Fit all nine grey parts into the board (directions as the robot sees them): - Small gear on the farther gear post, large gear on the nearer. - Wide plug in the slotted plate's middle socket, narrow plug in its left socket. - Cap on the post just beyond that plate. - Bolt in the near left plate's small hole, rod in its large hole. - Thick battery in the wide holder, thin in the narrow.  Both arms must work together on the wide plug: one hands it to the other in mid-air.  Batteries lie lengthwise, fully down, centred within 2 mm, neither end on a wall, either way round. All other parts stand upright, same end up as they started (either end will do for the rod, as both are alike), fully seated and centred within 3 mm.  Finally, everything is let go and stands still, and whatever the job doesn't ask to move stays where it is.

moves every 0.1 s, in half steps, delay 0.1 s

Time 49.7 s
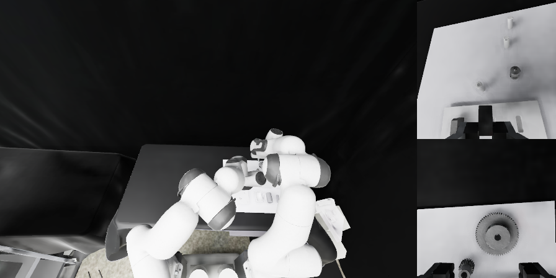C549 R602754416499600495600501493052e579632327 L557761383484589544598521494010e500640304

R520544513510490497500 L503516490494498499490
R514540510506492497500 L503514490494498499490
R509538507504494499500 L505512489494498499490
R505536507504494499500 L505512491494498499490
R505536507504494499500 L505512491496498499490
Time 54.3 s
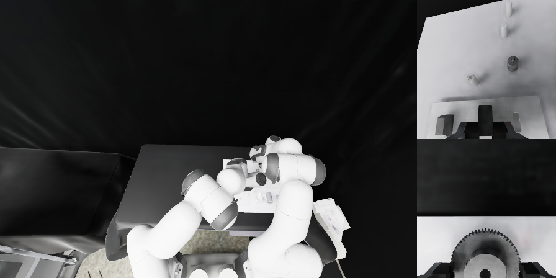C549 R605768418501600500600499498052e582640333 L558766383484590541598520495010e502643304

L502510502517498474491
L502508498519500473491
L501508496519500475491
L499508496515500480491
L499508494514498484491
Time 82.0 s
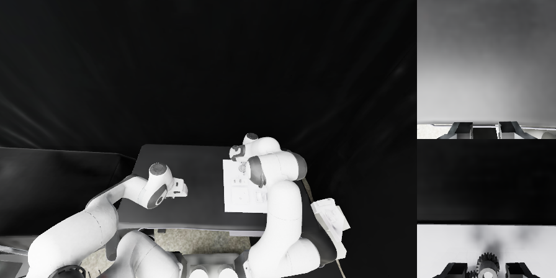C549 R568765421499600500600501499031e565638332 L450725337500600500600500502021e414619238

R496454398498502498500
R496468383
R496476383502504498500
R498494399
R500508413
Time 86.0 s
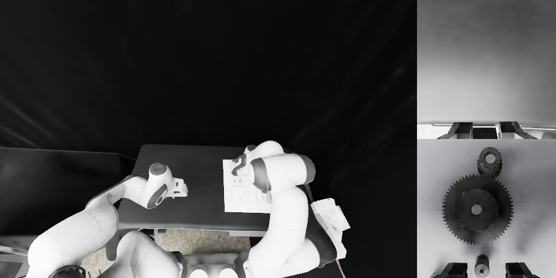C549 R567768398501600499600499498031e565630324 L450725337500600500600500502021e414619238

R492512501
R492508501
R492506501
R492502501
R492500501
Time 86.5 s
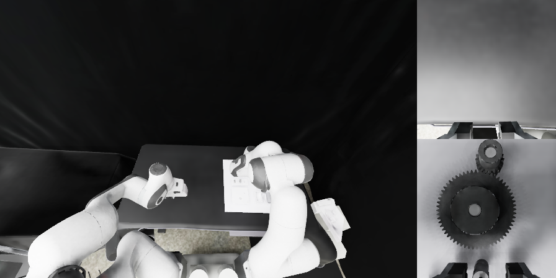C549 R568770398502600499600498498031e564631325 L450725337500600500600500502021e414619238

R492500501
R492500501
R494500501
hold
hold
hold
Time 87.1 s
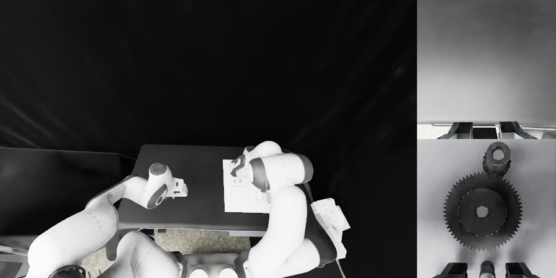C549 R566770398501600500600499499031e564631325 L450725337500600500600500502021e414619238

hold
hold
hold
hold
hold
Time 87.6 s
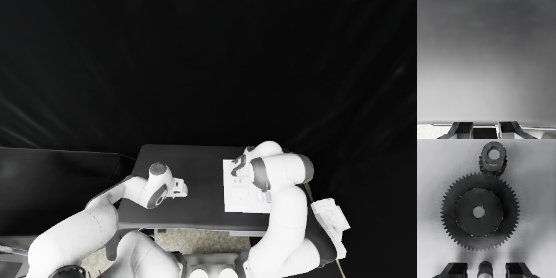C549 R567770398500600500600500497031e565631325 L450725337500600500600500502021e414619238

hold
R500500498500498500470
R500500498500498500470
R500500498500498500485
R500500498500498500490
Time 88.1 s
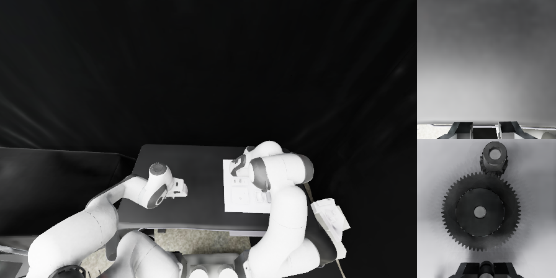C549 R566770398500600500600500497011e565631325 L450725337500600500600500502021e414619238

R500500498500498500490
R500500498500498500490
R500488498
R500476498
R500464498
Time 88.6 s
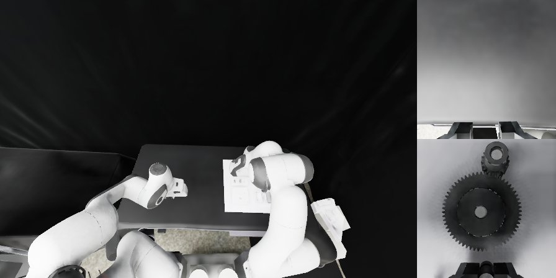C549 R566770398500600500600500498011e565631325 L450725337500600500600500502021e414619238

R498452498
R489436491500500512490
R481424480499500522490
R470428470499500536490
R467436462498500545490
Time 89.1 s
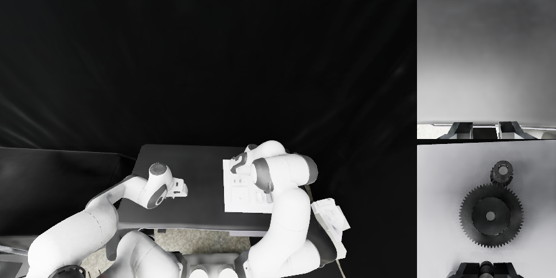C549 R564764399493600501600507498011e567628322 L450725337500600500600500502021e414619238

R466454458498498547490
R466468460496498547490
R471492466497498539490
R476506475498498529490
R483508482496498517490
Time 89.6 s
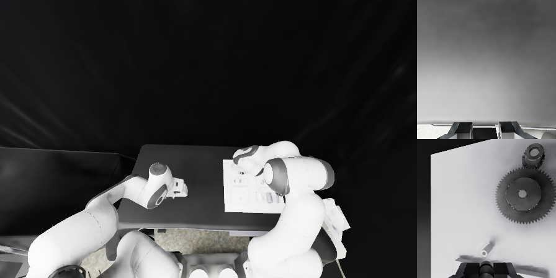C549 R558759394465594502594535498011e576624318 L450725337500600500600500502021e414619238

R487514494495498511490
R490518501497498506490
R491516505497498505490
R493516511
R496516515
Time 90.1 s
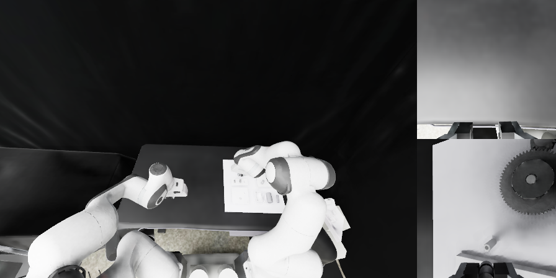C549 R557762392461592501592539498011e578625319 L450725337500600500600500502021e414619238

R496514517
R496514517
R498512516
R498512516
R498508514
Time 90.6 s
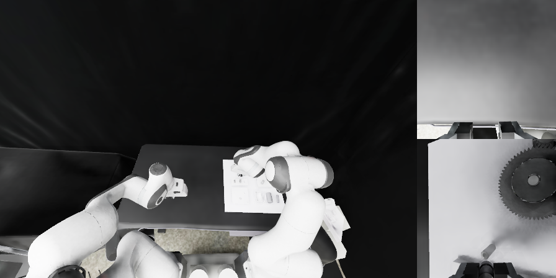C549 R556764393461592501592539497011e578627321 L450725337500600500600500502021e414619238

R500506512
R499504510
R499502510
R499502510
R499502510
R499502508
R499502504
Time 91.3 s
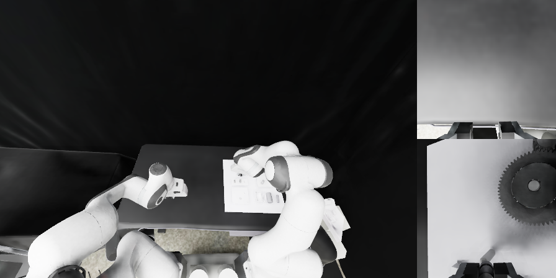C549 R556764394460592501592540498011e578628322 L450725337500600500600500502021e414619238

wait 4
R494502497
R490504497
R485506496
R481506496
R481506495
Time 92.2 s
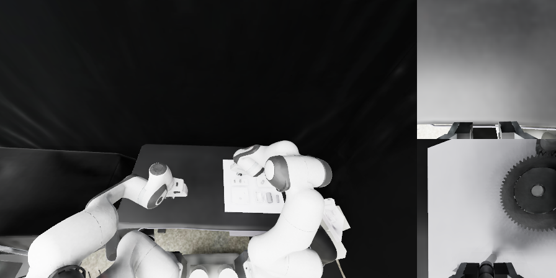C549 R556765395460592501592540498011e578628322 L450725337500600500600500502021e414619238

R483506494
R483508494
R483508494
R483510494498500488490
R483512494499500476490
R485514494497500464490
R487514494498502458490
R489514495500502456490
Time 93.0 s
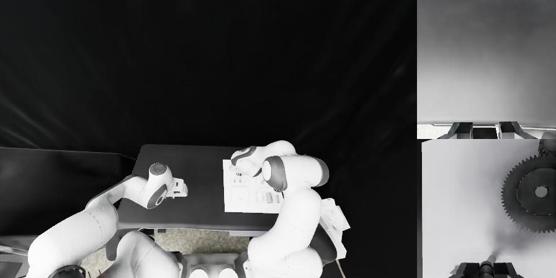C549 R556765395468595499595532499011e575628323 L450725337500600500600500502021e414619238

R493516495502502455490
R495516497502504455490
R500516498504504455490
R500514498504504467490
R502512498504504481490
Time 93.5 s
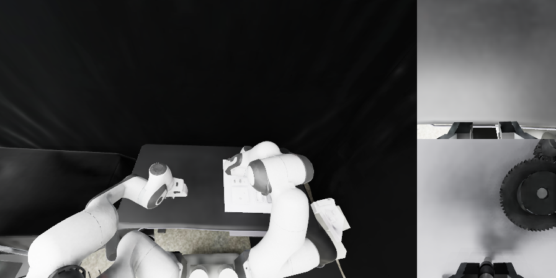C549 R555767395494600498600506499011e562628322 L450725337500600500600500502021e414619238

R502510498503504490490
R502506500503504494490
R502506500503504494490
R502506500503504495490
R502506500503504495490
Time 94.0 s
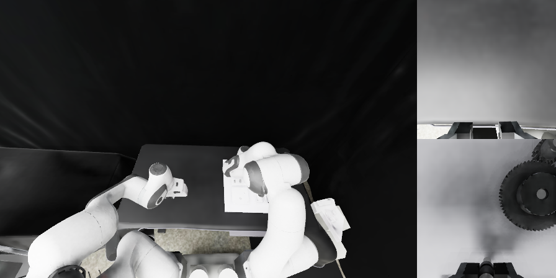C549 R555767395498600498600502500011e559629322 L450725337500600500600500502021e414619238

R502506500503504495490
R502506500503504495490
R502506500503504495490
R502506500503504495490
R502506500503504495490
R500500500502502498520
R500496500500500500520
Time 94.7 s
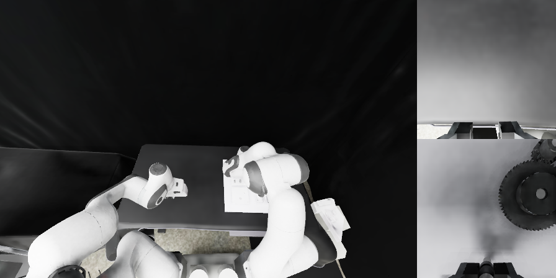C549 R555767395499600498600501499011e559629322 L450725337500600500600500502021e414619238

R500484500500500500519
R500470500
R498454502
R498442502
R518428500
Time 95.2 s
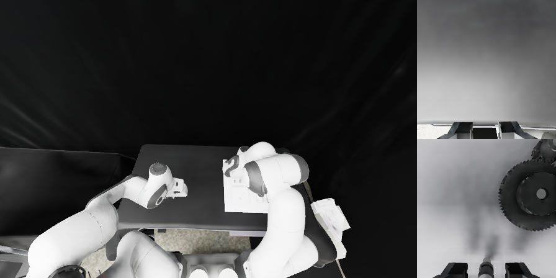C549 R555767395499600498600501500030e559628321 L450725337500600500600500502021e414619238

R536422497
R576430494
R608444489
R637458483502500500500
R651470481
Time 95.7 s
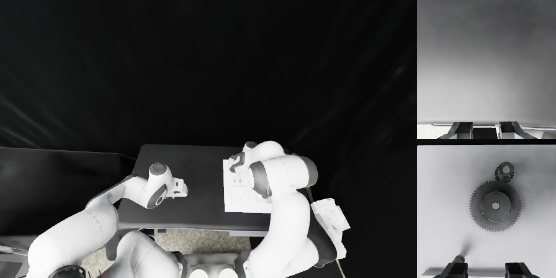C549 R566759397499600498600501499030e563625318 L450725337500600500600500502021e414619238

R651474481502500500500
R645476484
R634482488502500500500
R626488491
R591504498
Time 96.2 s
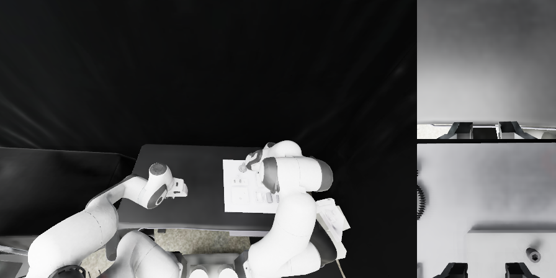C549 R596758395500600499600499498030e573625318 L450725337500600500600500502021e414619238

R561522504502500500500
R527534508
R506538511
R496532513
R494522513
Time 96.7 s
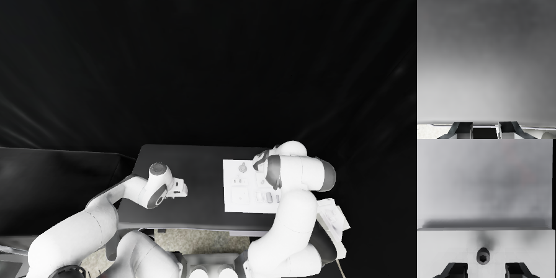C549 R606763393502600497600498498030e577627321 L450725337500600500600500502021e414619238

R496514513506502503500
R498508512506502503500
R500500512506502503500
R500496512506502503500
R498492512506502503500
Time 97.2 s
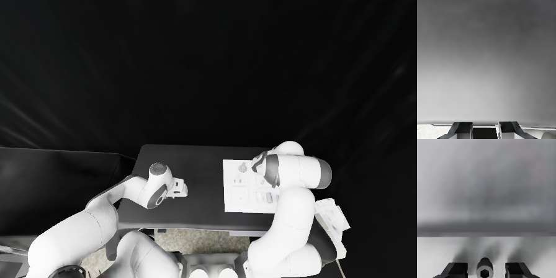C549 R606767393502600497600497498030e577630324 L450725337500600500600500502021e414619238

R498492512505502505500
R497492510505502505500
R497492510505502505500
R497492508
R499494504
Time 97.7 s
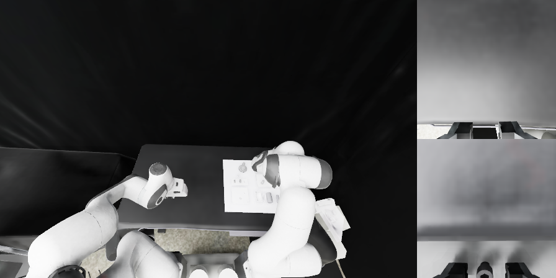C549 R606767395501600499600499498030e578630324 L450725337500600500600500502021e414619238

R498496502
R498496498
R498496498
R498496498
R500496498
R500496498
R500496498
R500496498
R500496498
R500496498
R500496498
R499498496
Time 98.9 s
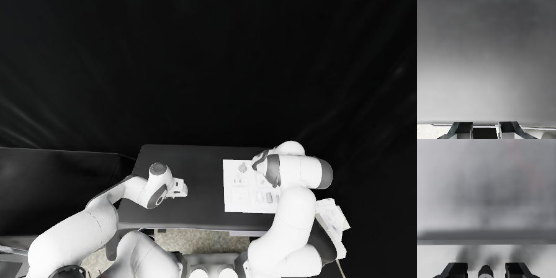C549 R606766395500600500600500498030e578630324 L450725337500600500600500502021e414619238

R499498496
R499500496
R499500494
R499500496
hold
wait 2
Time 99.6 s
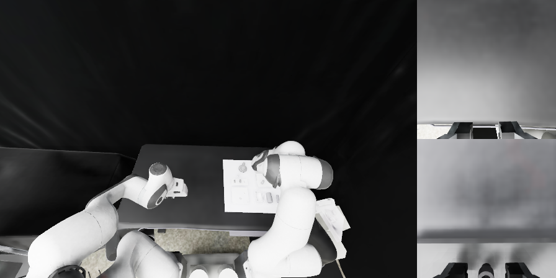C549 R606766395500600500600500497030e578630324 L450725337500600500600500502021e414619238

hold
R500500500500500498470
R500500500500500498470
R500500500500500498486
R500500500500500498490
R500500500500500498490
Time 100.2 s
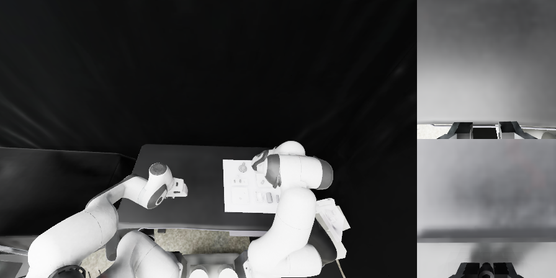C549 R606766395500600500600500497011e578629323 L450725337500600500600500502021e414619238

R500500500500500498490
R500488500
R500476500
R500464500
R500454498
R493438495
R486428490497500496490
R461436469497500490490
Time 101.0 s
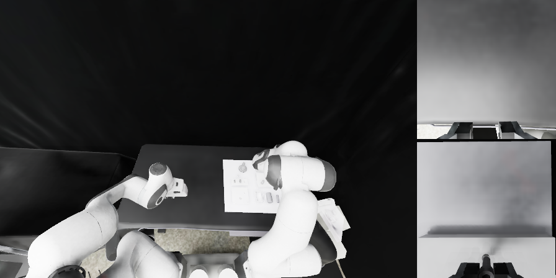C549 R606760395501600501600499498011e577626320 L450725337500600500600500502021e414619238

R441448452496500484490
R427462441498502482490
R420478434497502480490
R423488436499502480490
R425494436501502480490
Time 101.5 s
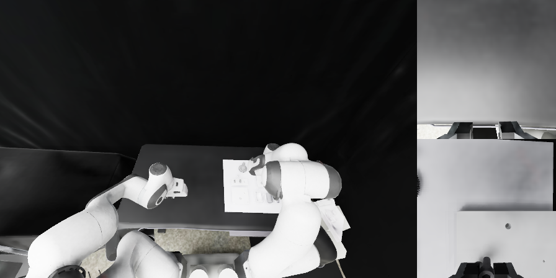C549 R595752388510599499599490499011e571619310 L450725337500600500600500502021e414619238

R447496453502502484490
R447496455502502484490
R447494455502502484490
R439494450503502479490
R450494460502502486490
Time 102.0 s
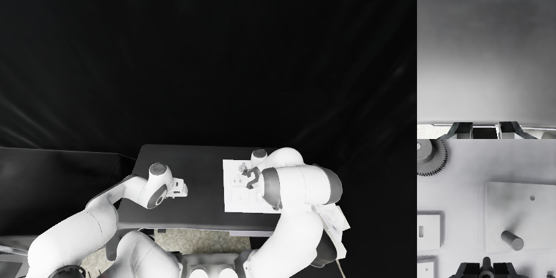C549 R583752378522598499598478499011e566615303 L450725337500600500600500502021e414619238

R448494459502502484490
R448492457500502482490
R441492450499502478490
R454492462500502484490
R454502462502502484490
